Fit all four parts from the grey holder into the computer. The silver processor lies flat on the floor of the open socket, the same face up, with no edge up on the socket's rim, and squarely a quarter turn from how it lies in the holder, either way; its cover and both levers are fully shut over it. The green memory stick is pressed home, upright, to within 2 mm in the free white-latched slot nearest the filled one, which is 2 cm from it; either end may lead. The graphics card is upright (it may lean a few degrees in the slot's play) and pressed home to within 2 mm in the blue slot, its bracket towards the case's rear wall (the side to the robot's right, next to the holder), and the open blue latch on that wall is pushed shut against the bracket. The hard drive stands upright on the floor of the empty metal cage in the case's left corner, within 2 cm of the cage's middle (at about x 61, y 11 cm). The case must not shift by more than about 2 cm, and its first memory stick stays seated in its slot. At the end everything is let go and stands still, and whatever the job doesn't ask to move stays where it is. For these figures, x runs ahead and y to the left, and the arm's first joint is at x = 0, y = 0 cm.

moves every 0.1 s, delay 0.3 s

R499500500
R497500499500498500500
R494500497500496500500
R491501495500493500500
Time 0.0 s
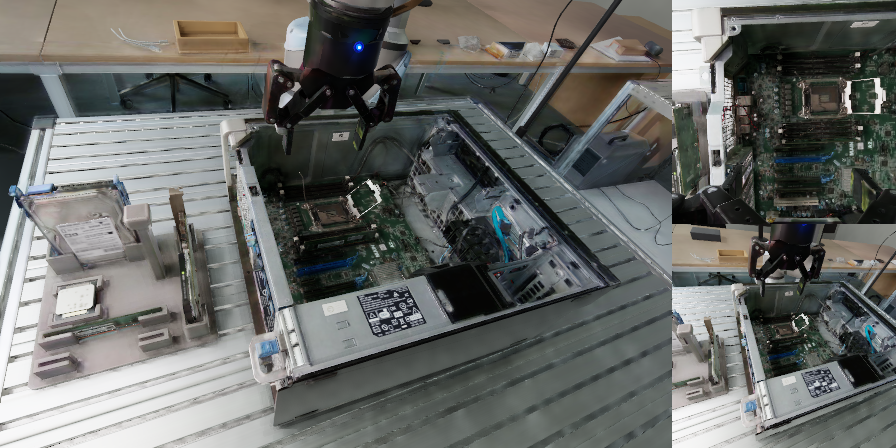C547 R507567341498600505596501529088

R488500493500492499500
R484501491500489499500
R482500490500488499500
R479501490500486500500
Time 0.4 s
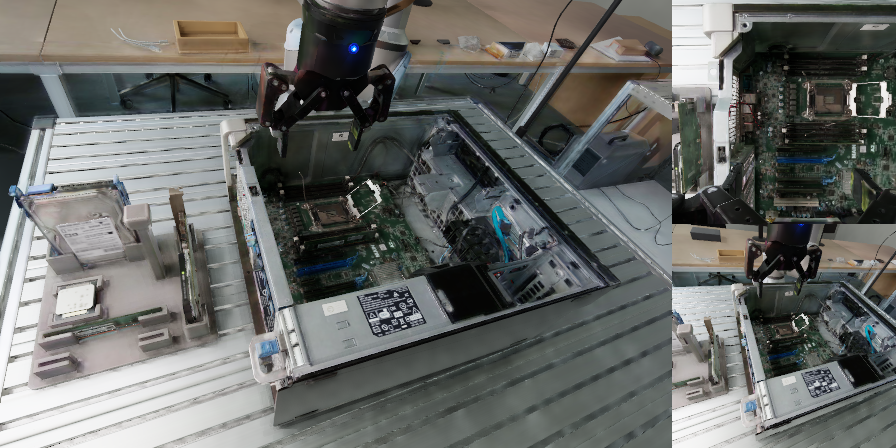C547 R505568340498600505594501533088

R477501489500485499500
R473502489500483499500
R472502489499481499500
R470502489499480499500
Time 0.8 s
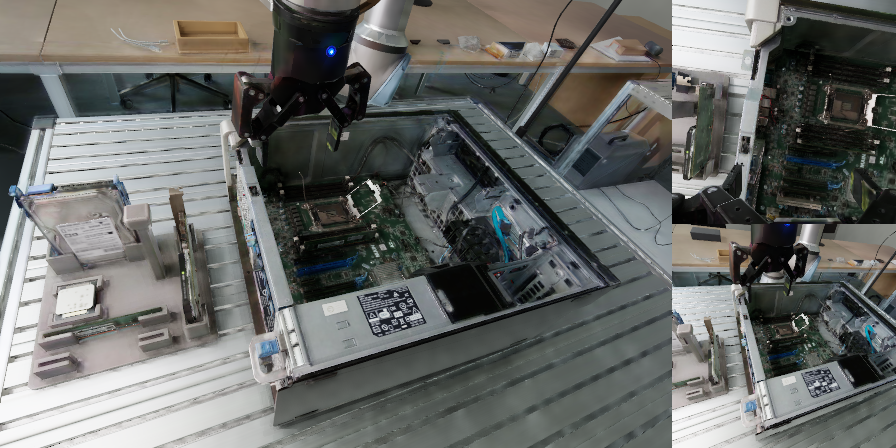C547 R498568337498600505587499549088

R468502489499480499500
R466503489500479499500
R464503490500479499500
R463503491500478499500
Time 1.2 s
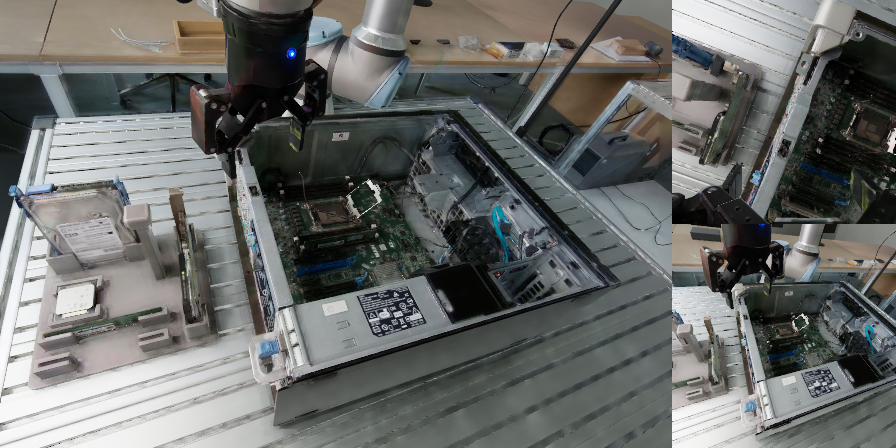C547 R488569333499600504573498569088

R462503492499478499500
R462504493499477499500
R461504494499477499500
R461504495499478499500
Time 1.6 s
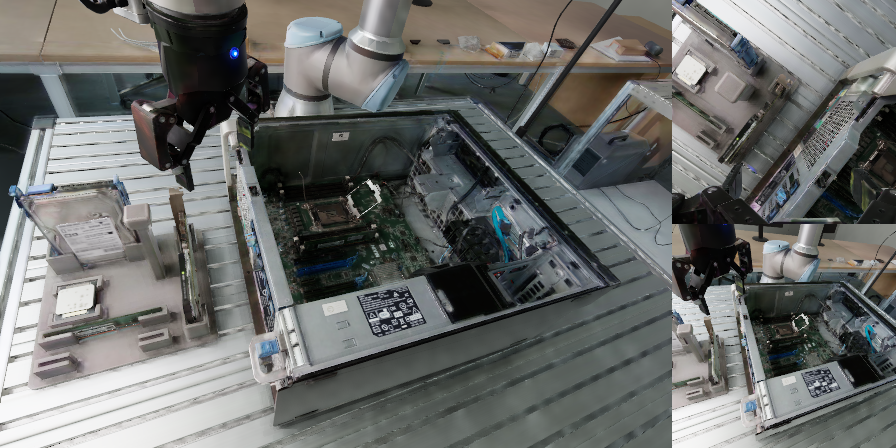C547 R475571329499600504551497586088

R461504497499478500500
R461505498499479500500
R462505499499479500500
R463505500499480499500
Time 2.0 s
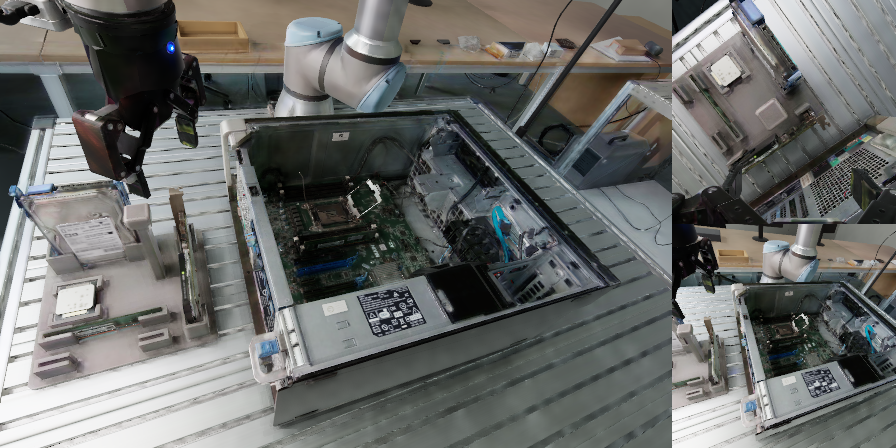C547 R461572327500600502524498597088

R465504501499481499500
R467504502500482500500
R469504502500483500500
R471504502500485500500
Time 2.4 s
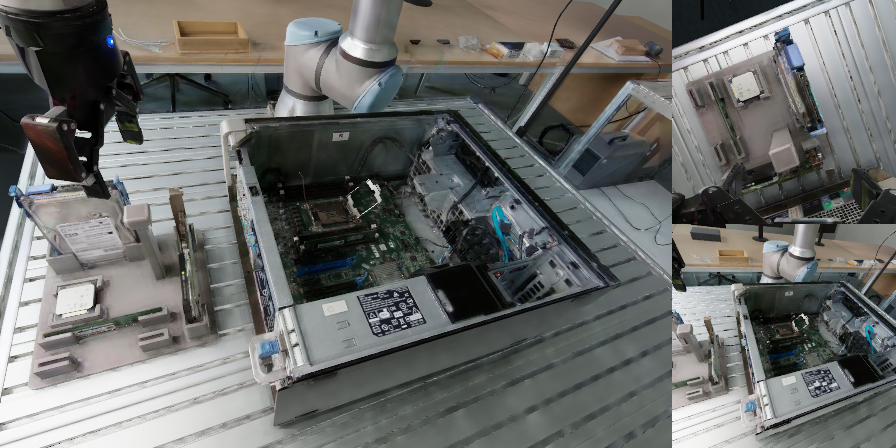C547 R448574327500600501498499600088

R473503503499486500500
R477503503499488500500
R481502503499490500500
R485502502499492500500
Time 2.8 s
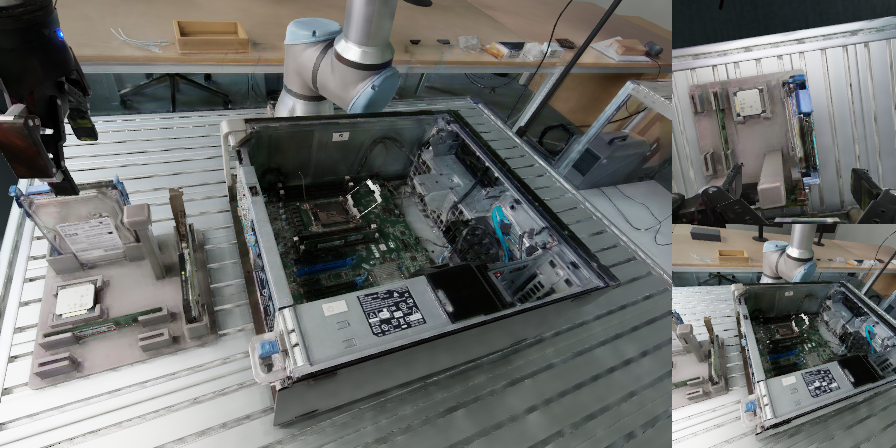C547 R437576328500600501477499597088

R488501501499494500500
R492501500500496500500
R496500500
hold
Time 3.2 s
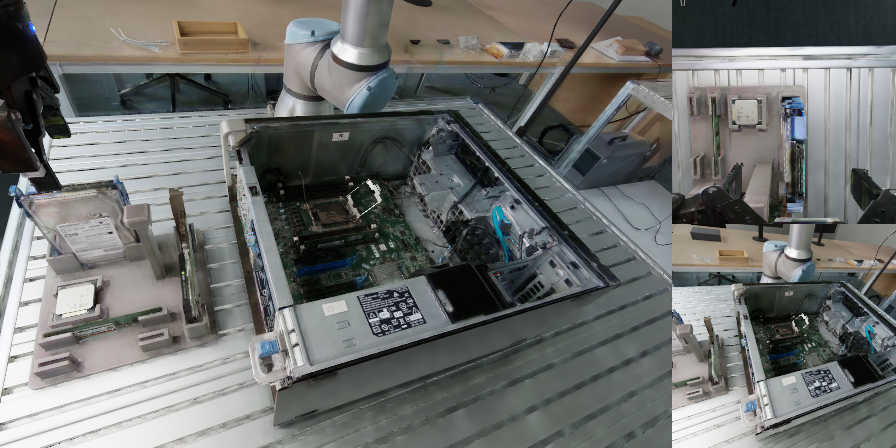C547 R430577329500600500465500594088

hold
hold
hold
R501514500
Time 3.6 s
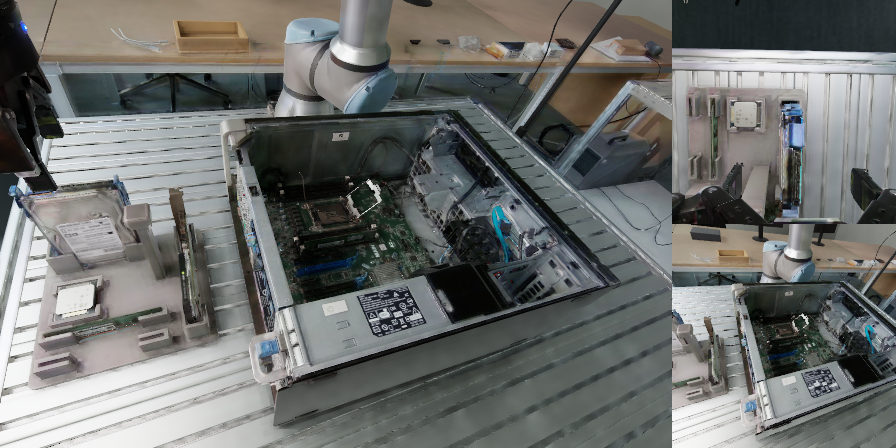C547 R429577329500600500463500593088

R503540500
R505551500
R504533500
R502510500
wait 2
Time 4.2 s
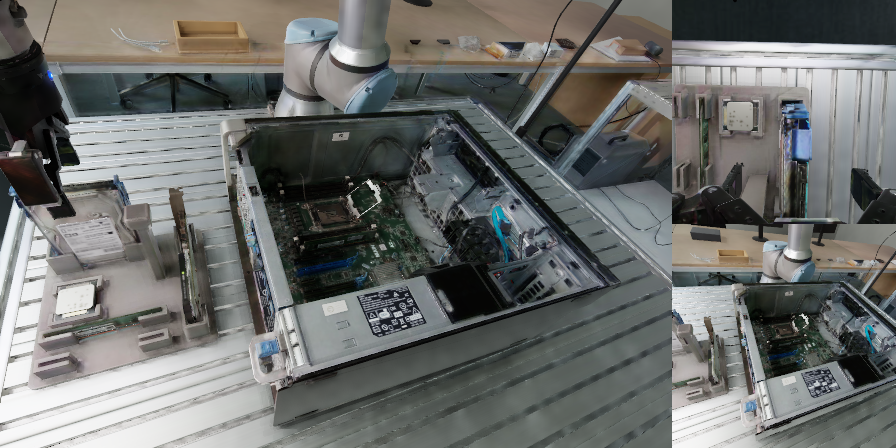C547 R430589329500600500463500593088

hold
R501500500500500500460
R501500500500500500460
R500500500500500500460
R500500500500500500460
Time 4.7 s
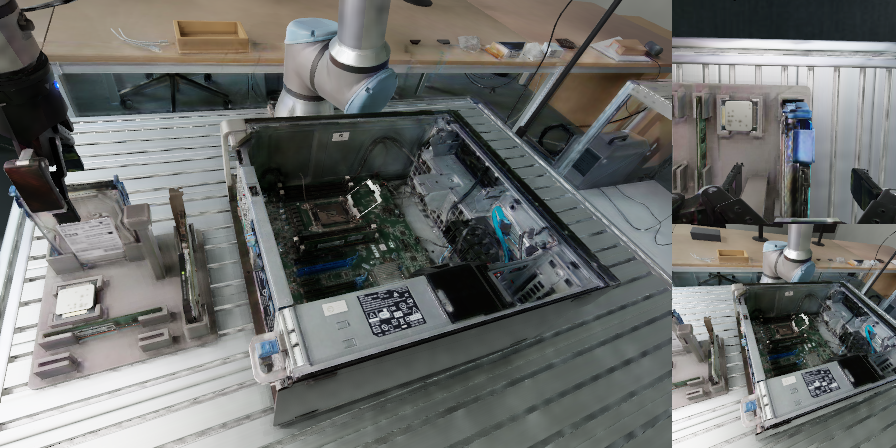C547 R430590329500600500463500593088

R500500500500500500460
R500500500500500500460
R500500500500500500471
R500500500500500500475
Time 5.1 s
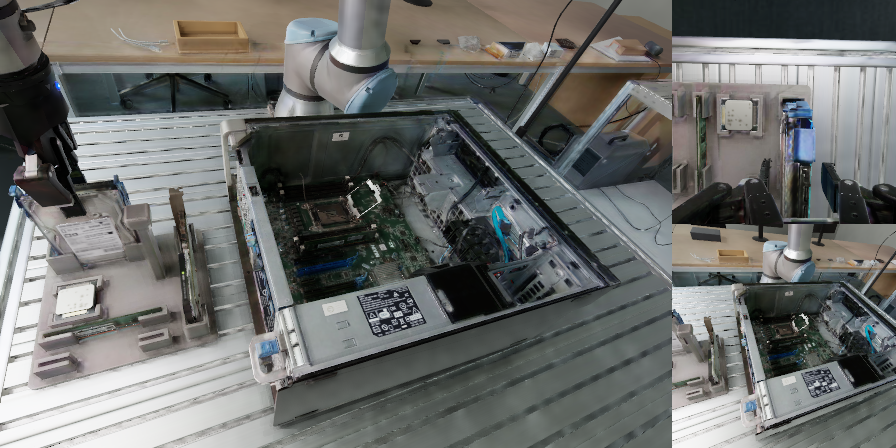C547 R430590329500600500463500593037

R500500500500500500475
R500500500500500500475
hold
hold
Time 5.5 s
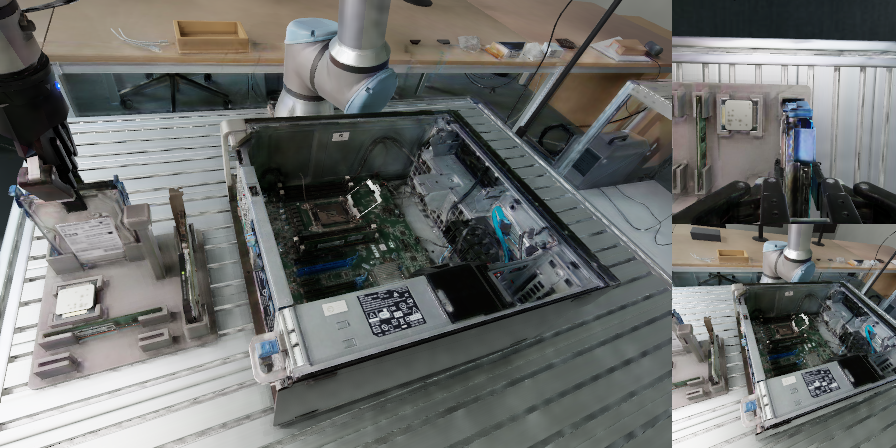C547 R430590329500600500463500593025

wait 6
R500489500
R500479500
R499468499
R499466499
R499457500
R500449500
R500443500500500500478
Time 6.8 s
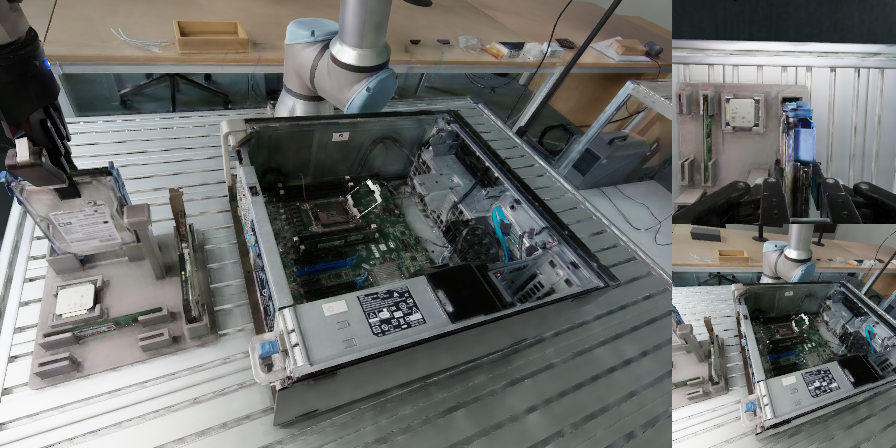C547 R431583329500600501463500593025

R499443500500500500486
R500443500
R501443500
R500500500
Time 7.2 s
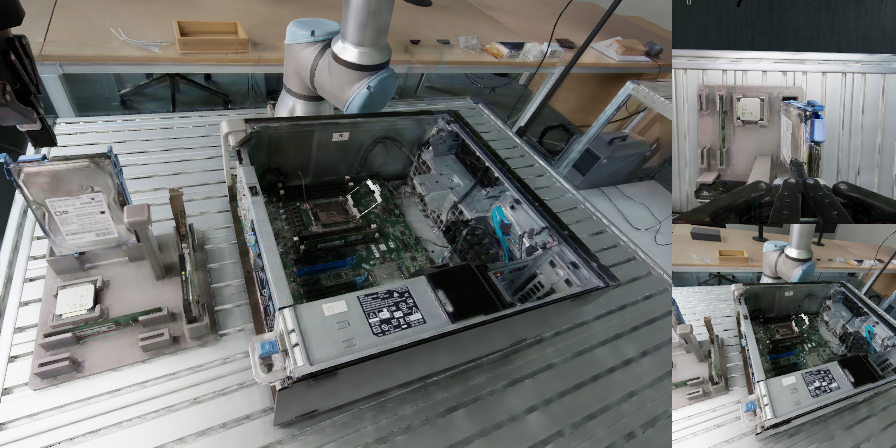C547 R431565329500600501463500593000

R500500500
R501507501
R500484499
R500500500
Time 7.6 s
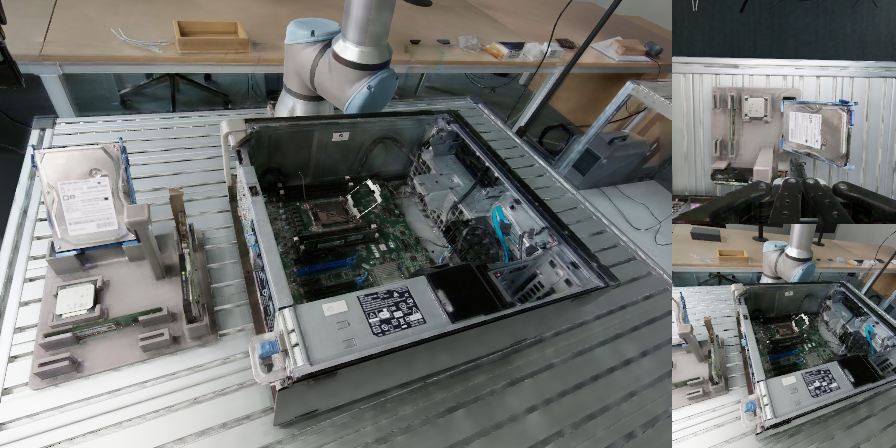C547 R431553329500600500463500593000

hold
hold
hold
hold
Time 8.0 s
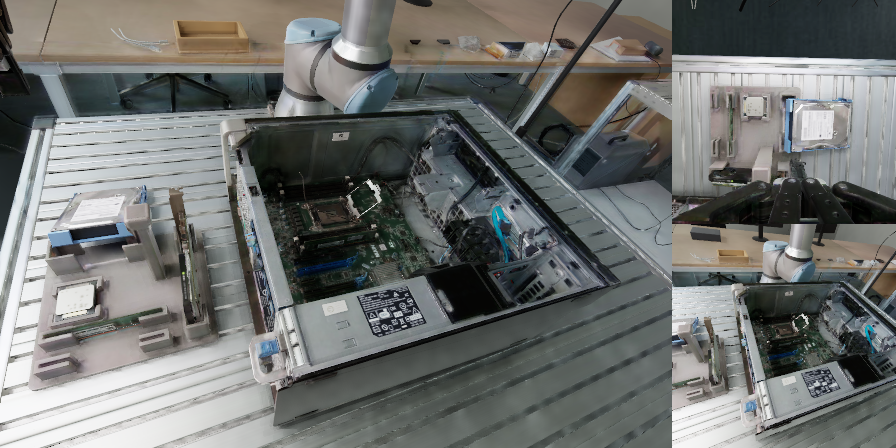C547 R431552329500600500463500593000

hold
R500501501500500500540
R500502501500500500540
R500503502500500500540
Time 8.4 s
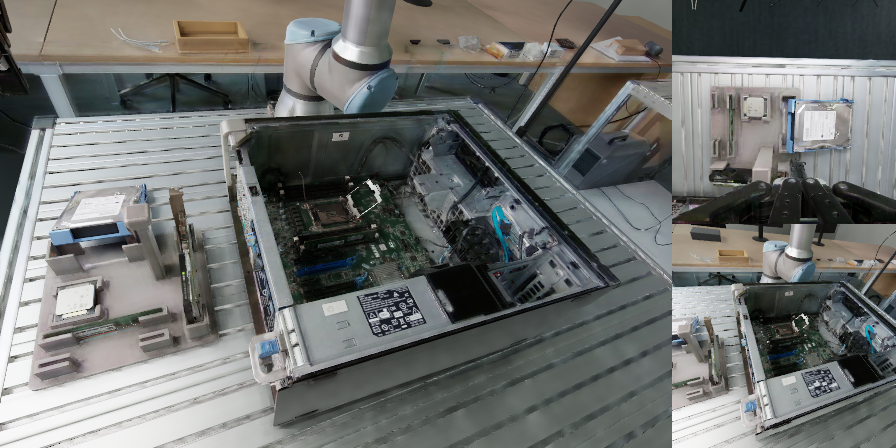C547 R431552329500600500463500593000

R499502502500500500530
R499502502500500500517
R499502501
R500502501
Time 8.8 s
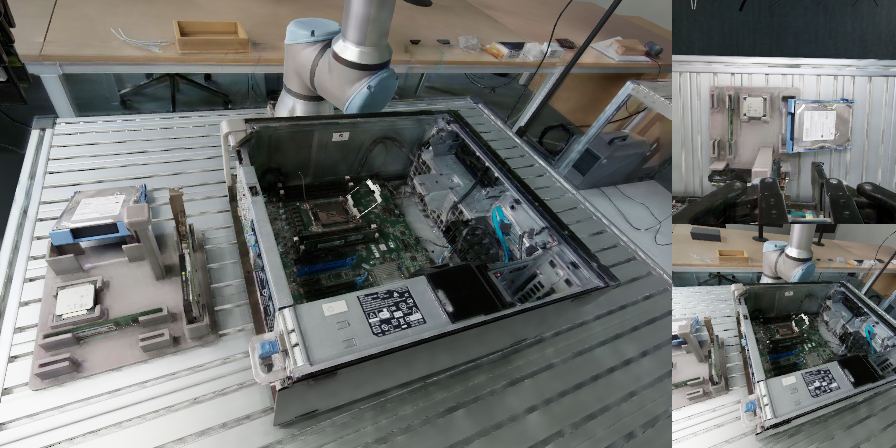C547 R431553329500600500463500593029

hold
hold
hold
hold
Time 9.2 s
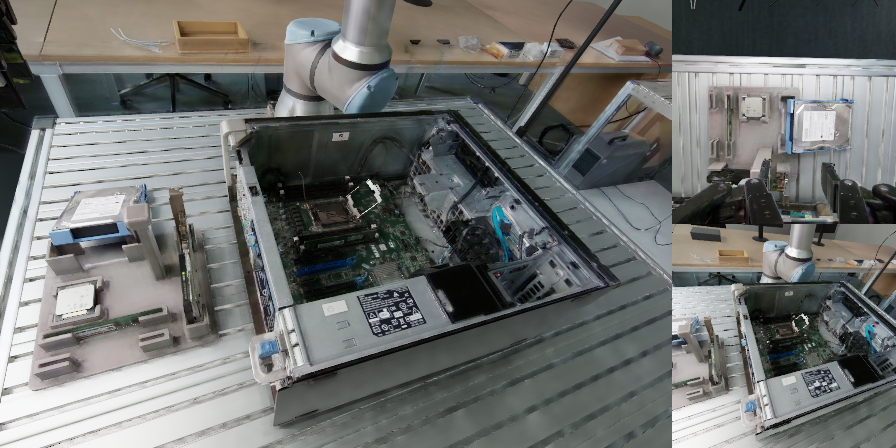C547 R430553329500600501463500593046

R498505502500500499500
R494518506499499495500
R489536512496498490500
R485554519493497485500
R483565525490497483500
R482572530486498481500
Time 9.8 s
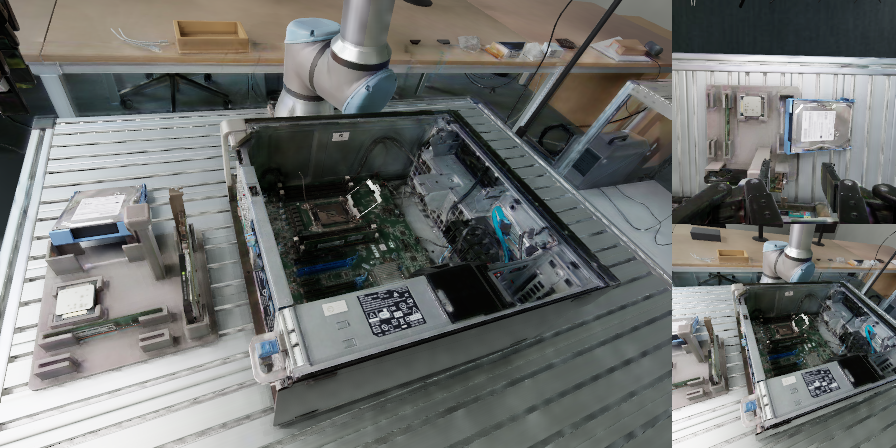C547 R429557331504600500462502592046

R484573534481499481500
R487570536476501483500
R491564535473503486500
R494555533471505490500
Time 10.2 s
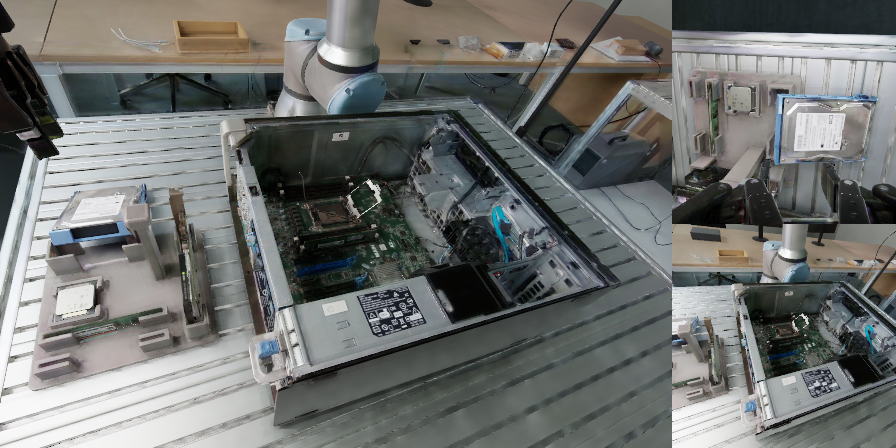C547 R423581340526596486462523589046

R496545530470507494500
R496535526472509498500
R496526522475510501500
R496518517479509502500
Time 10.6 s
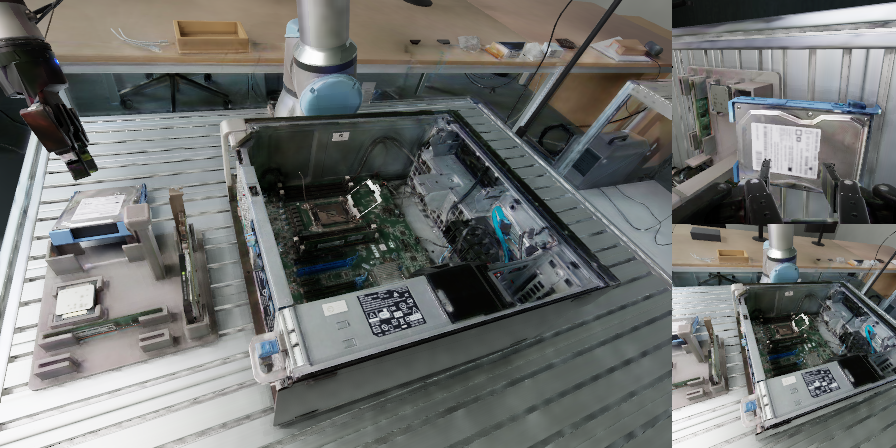C547 R419603353540580454472558576046

R497511513484508503500
R498506507490505502500
R500502503496503501500
hold
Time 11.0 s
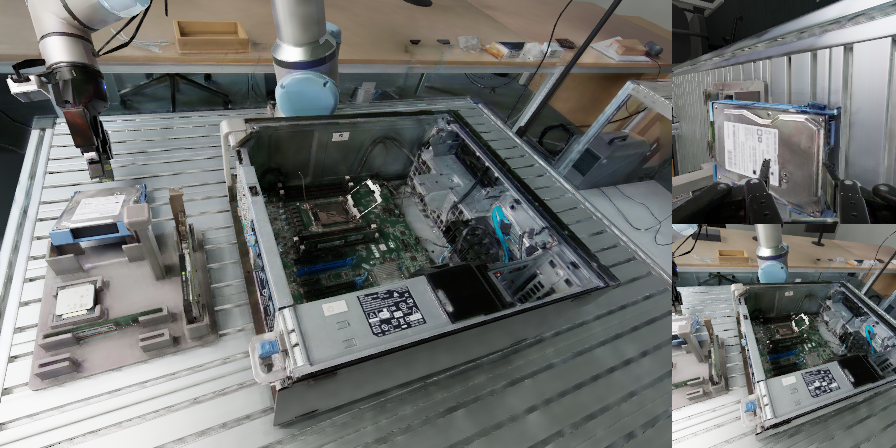C547 R418612361532561428479579558046

hold
hold
hold
R500503498502500501500
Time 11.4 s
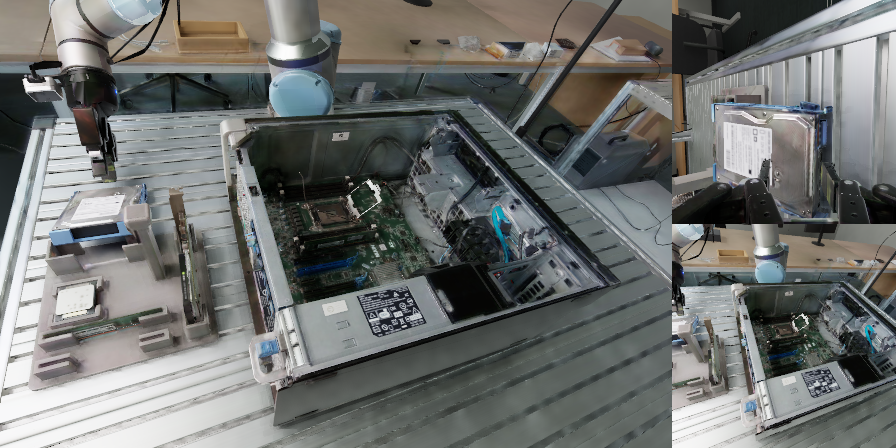C547 R418613362529557423480582554046

R502507496503500501500
R504509494504500501500
R505508493503500501500
R503504495
R503502495
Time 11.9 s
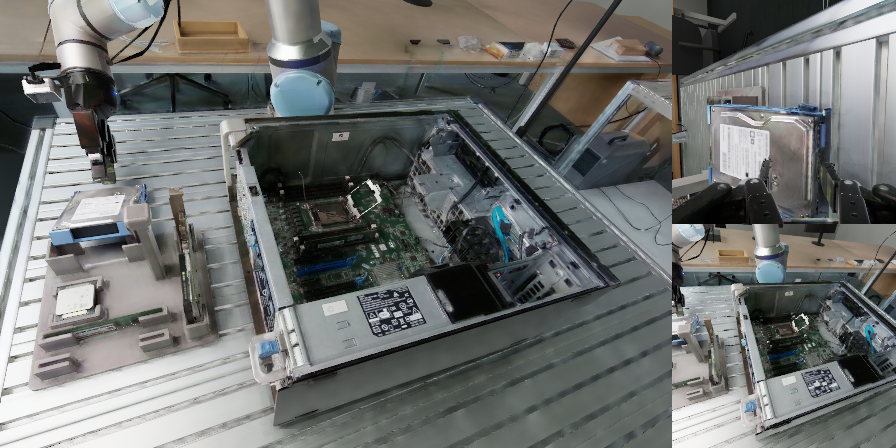C547 R417614362528559424479581555046

R503501494
R503501493
R503500493
R503498494498500499500
